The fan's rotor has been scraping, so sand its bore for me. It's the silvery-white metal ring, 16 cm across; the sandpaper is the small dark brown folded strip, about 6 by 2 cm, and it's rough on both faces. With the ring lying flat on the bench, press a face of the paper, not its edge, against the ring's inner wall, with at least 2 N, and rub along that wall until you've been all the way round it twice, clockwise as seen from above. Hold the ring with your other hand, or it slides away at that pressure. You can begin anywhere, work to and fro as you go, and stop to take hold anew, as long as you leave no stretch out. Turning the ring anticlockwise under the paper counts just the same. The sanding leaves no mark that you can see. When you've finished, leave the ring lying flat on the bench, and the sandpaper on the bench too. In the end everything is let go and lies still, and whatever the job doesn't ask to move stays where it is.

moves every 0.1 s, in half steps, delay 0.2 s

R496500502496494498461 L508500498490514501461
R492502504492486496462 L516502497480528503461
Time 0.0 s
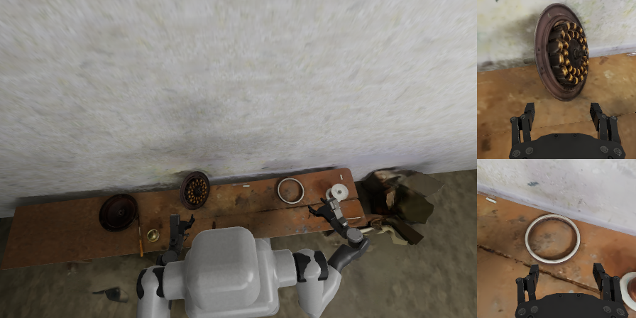C568 R591805312463558572588497547072e563758206 L424806297502557582600503496073e419736168

R488502505490484493473e558476493 L514496503480534505472
R488504507490484493492e567468490 L514496503482532505491
R486510499488482493500 L514498503482532507500
R486510501488482493500 L516498503479534509500
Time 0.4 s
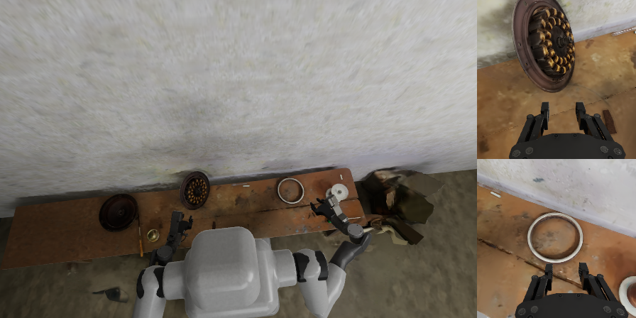C568 R589805313459564565583496556034e570756207 L427807295517569570597502474034e409737172

R488510503490484493500e556470503 L514498503481534511500
R488508505492484494500e564462504 L514498505481534511500
R488516497488482491500 L518502503481534511500
R488516499488484493500 L516502505483534513500
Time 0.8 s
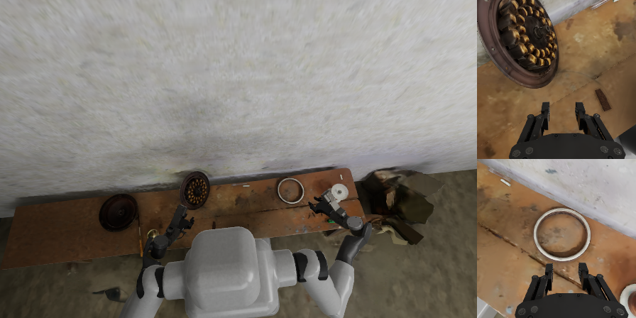C568 R587806314455569557576496565034e580751208 L431808294527580553588502452034e395739182

R488512503490484493500 L514506501483534515500
R490512505492484492500e553464519 L514506501483534515500
R490514505492484492500e559456519 L514506503485534517500
R490518497488482491500 L512508503485534519500
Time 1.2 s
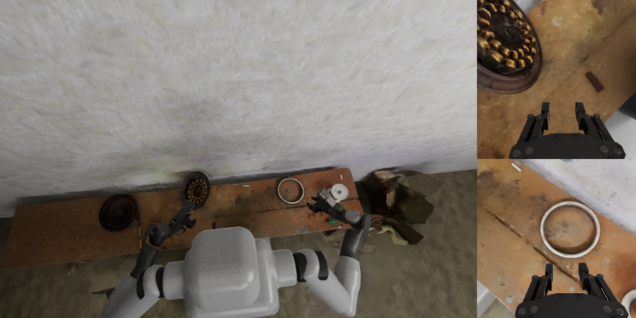C568 R585808316453574548568496573034e588747211 L434809293530589535574501432034e382739198

R488518497490484491500 L512508503485534519500
R490516503493484490500 L512508505487534519500
R490516503492484492500e538470532 L512508507489534519500
R490516503492484492500e540466534 L512508505491534520500
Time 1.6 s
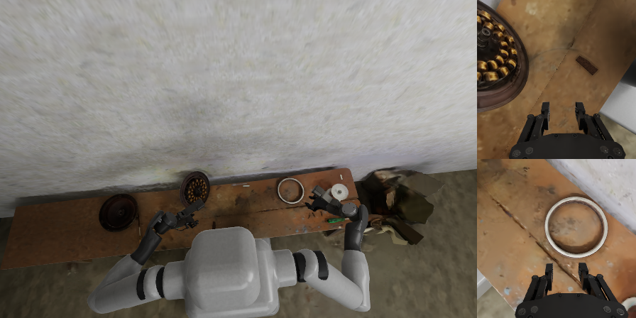C568 R583812316454580537559496581034e597741216 L437811292525595517555501417034e374738217

R492518500493482490500 L512508505491534522500
R490520501493482490500 L512510503491534524500
R492516506495484490500 L514510505493534524500
R492518504495484490500e524478537 L514510505495534522500
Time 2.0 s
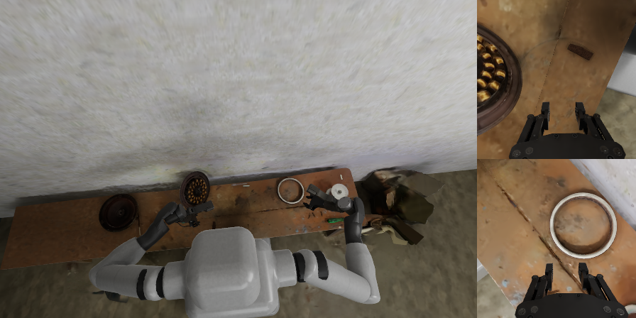C568 R581815317455585528549497587034e603736222 L440813291513599505534500406034e373737236

R492518502495484490500e524474539 L512512505497534522500
R494518502495484490500 L512512503497532524500
R492520504495484490500 L512512501497532524500e536506570
R492520504495484490500 L518514499497532522500
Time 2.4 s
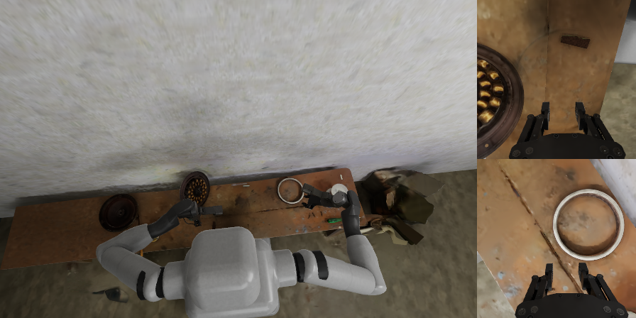C568 R580818317459589520539497592034e606733229 L441816292497600501510501401034e376735252

R492518504495484490500 L514516503501536518500
R494518504495482490500e510490537 L512516505503538512500
R494518506497482490500e508488536 L512518501502540506500
R496520506497484490500 L514520499500540502500e510480533
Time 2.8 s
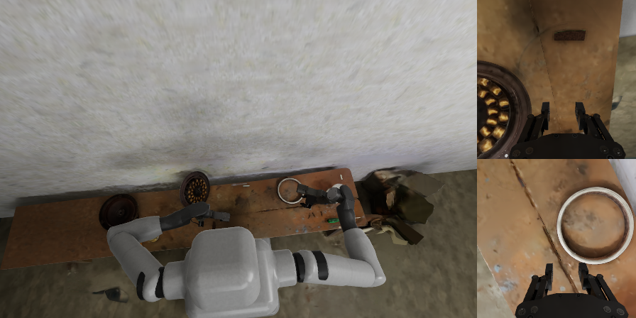C568 R578822318463592512527498596034e607733235 L445819291485599502485500401034e382734264

R494520504497484488500 L514522499500540500500e508474535
R492518504497484488500 L510520505502542502500
R492520502499484490500 L508520502500542502500
R492520502499484490500e499498526 L510522501500540500500
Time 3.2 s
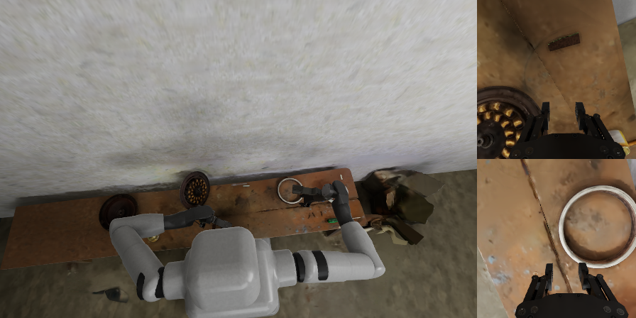C568 R577826319470595507516498599034e607733241 L448823291486599506458500409034e384731270

R494520502497484490500e500496528 L510522501500540500500e512478529
R498520504499484488500 L510522499500540502500e516474535
R498520504499484488500 L506520504502542502500
R494520500499484490500 L506522504502540500500
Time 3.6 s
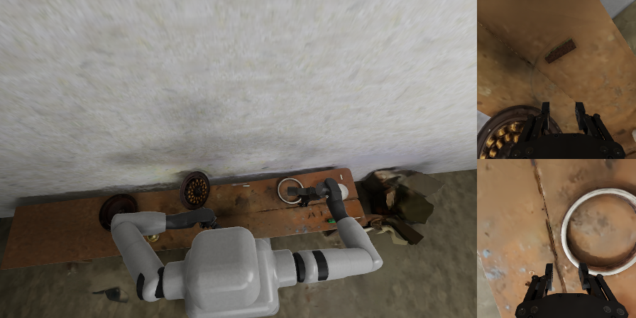C568 R577830320477597503505498600034e606734246 L450828290489599510433500425034e386729273

R494518502499484490500 L506524500500540502500
R496520502499484490500 L506524500500540502500e517486523
R494520502501484490500e497498522 L506524500500540500500e517484523
R496520500501484488500e499496522 L502524502502540500500
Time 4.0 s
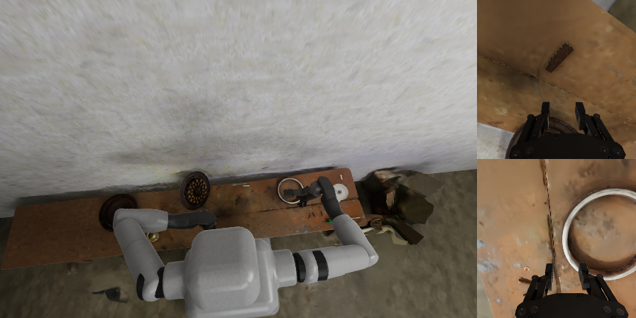C568 R576834320485599500493499600034e604736250 L452832290492599513415500448034e388726277

R500518500501484488500 L502524502502540502500
R496516502501484488500 L502526500500540502500
R498510502500490494500 L502516502500524500500
R496510500500492494500 L498512504500520500500
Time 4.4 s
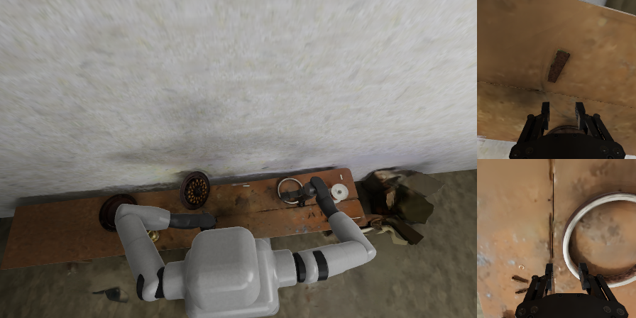C568 R575837320493600500482499598034e603736253 L454837290496599515403500475034e390724280

R502510500500492492500 L502514504500526500500
R498512500500490494500e499494514 L500516502502524502500
R498506500500494496500e503490512 L500508502502514502500
R502506500500496496500 L500506500500512500500e496508492
